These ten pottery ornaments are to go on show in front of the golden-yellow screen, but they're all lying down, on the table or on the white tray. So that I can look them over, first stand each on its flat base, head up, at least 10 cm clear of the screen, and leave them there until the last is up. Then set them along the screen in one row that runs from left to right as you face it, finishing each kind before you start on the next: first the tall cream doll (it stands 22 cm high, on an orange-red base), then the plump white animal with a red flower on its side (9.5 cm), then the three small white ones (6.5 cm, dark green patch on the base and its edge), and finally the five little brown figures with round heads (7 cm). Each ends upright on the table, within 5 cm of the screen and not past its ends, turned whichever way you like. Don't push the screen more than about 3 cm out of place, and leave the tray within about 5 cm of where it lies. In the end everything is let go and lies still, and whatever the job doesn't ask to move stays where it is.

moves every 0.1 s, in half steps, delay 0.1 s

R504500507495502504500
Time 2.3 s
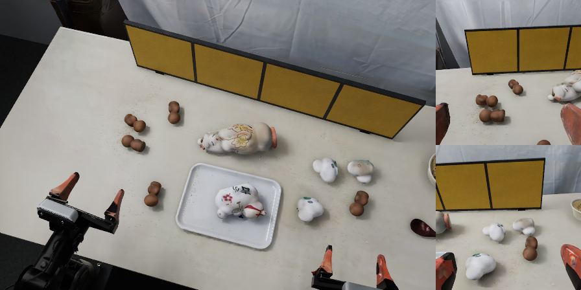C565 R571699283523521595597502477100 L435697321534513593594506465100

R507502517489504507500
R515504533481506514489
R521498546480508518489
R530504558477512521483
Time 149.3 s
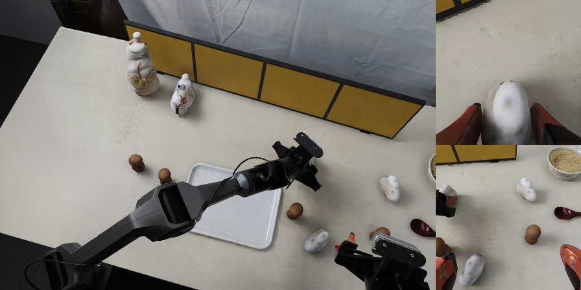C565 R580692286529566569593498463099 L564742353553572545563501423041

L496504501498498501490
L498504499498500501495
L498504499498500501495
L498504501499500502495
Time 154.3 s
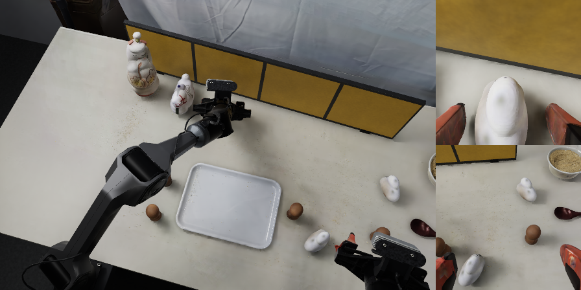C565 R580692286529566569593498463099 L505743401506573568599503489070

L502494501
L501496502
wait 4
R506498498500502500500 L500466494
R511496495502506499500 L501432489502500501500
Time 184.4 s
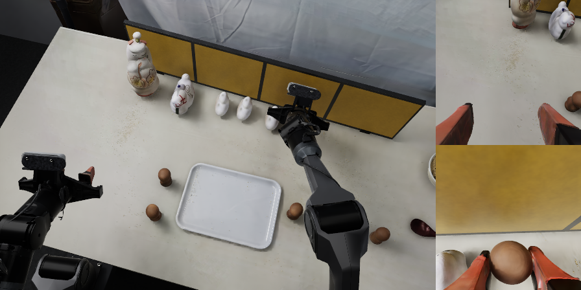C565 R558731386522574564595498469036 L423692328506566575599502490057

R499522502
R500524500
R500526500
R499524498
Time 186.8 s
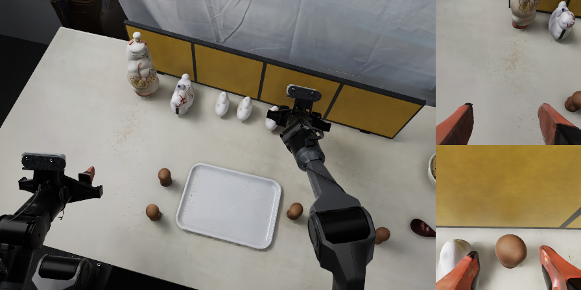C565 R555724382518572567597497477057 L423692328506566575599502490057

R366436418521428492500
R364450411523426492500
R363462407525426493500
R363466407526426495500
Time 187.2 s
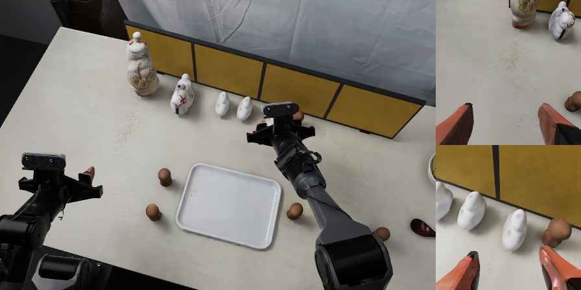C565 R535715368493565575599494514057 L423692328506566575599502490057

R358476406524426498500
R354482407523424500500
R353492408518424504500
R348500407514424506500
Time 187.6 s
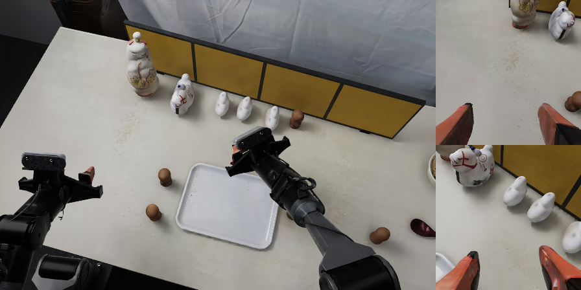C565 R514713353463557573586490551057 L423692328506566575599502490057

R353510401508424508500
R358518396503426510500
R369532384494426510500
R379542375489428507500
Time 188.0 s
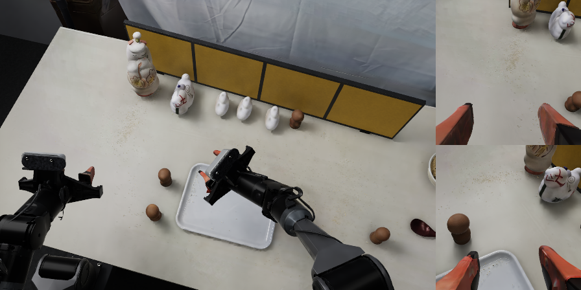C565 R492715338434552554558489581057 L423692328506566575599502490057

R400542378485434506500
R418538383485442504500
R444528408486454504500
R460520428488466501500
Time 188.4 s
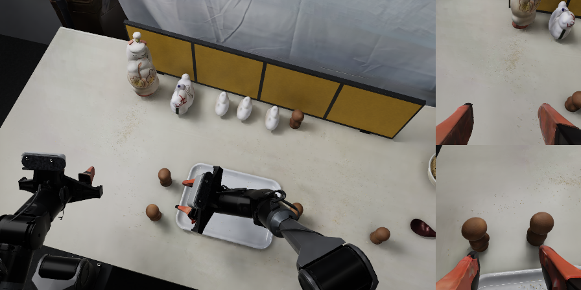C565 R477721320418552524527497596057 L423692328506566575599502490057

R476510457492480502500
R484502478496490501500
R489498491
R492498494
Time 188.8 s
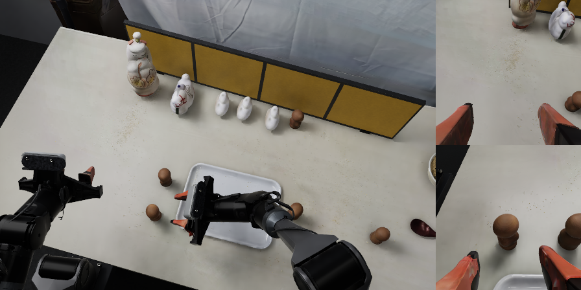C565 R474723313416552514517501599057 L423692328506566575599502490057

R491498496
R491498496
R493498496
R495498497
hold
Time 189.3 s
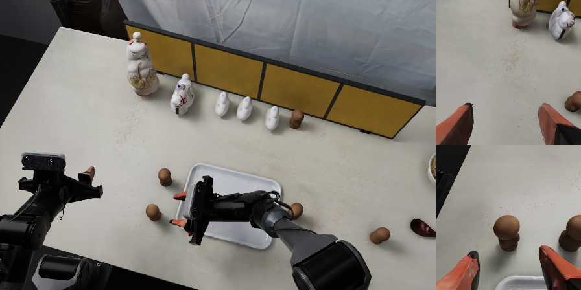C565 R473723313416552513516501599057 L423692328506566575599502490057

hold
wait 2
R477518500500506500500
R452536501500510500500
R439546506502514499500
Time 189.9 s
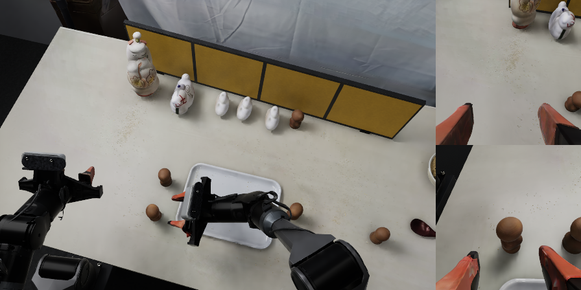C565 R471724312415552513516502599057 L423692328506566575599502490057

R440548514503516497500
R449538520503514497500
R456532522504510499500
R468524521502508499500
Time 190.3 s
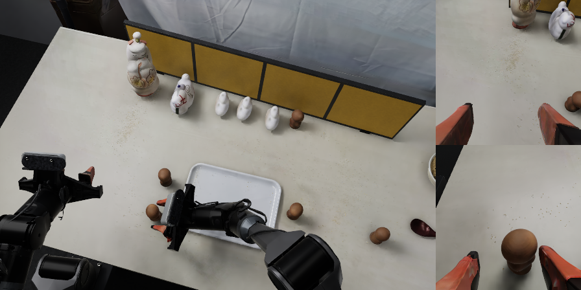C565 R460732312416552517521502598057 L423692328506566575599502490057

R474518518502506499500
R487510512
R496504509
R502502508501504498495
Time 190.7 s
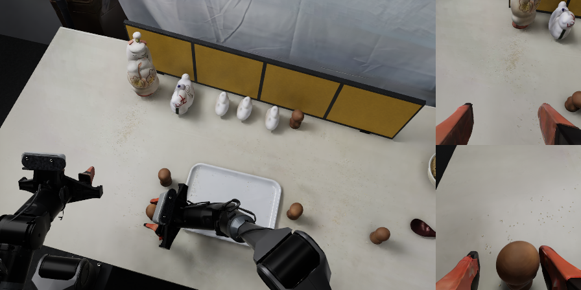C565 R456735314417552519523502597057 L423692328506566575599502490057

R502502508501502498495
R502502508501502498490
R502500506501502498490
R503502503502502499490
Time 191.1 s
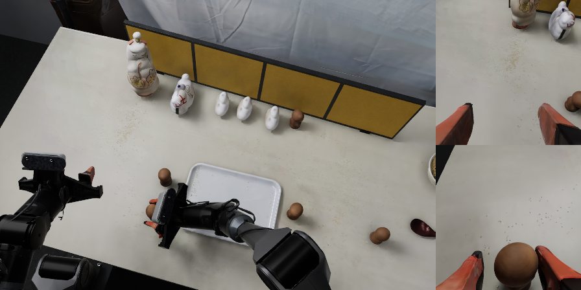C565 R456735314417552519524501597047 L423692328506566575599502490057

R502500501500502500490
R500500500500500500490
R501500498500500500490
R501500498500500500490
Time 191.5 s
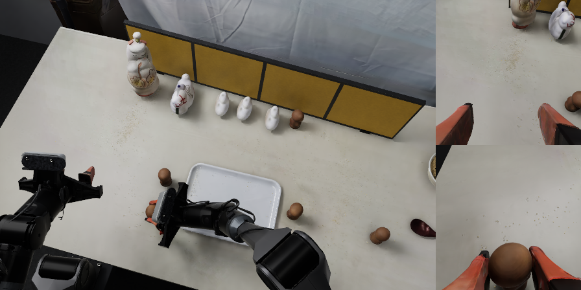C565 R456735315417552520524501597037 L423692328506566575599502490057

R501502498500500500495
R501502498500500500495
R501500498500500500495
R501500498500500500505
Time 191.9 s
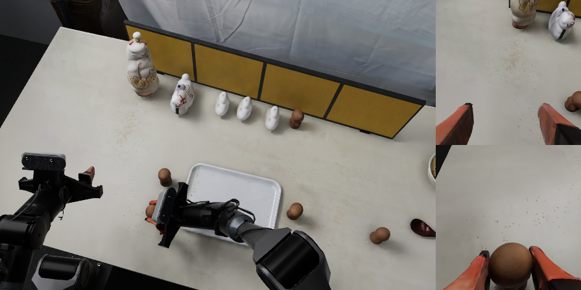C565 R456735315417552521525501597037 L423692328506566575599502490057

hold
hold
R501468498
R501434496498498499500
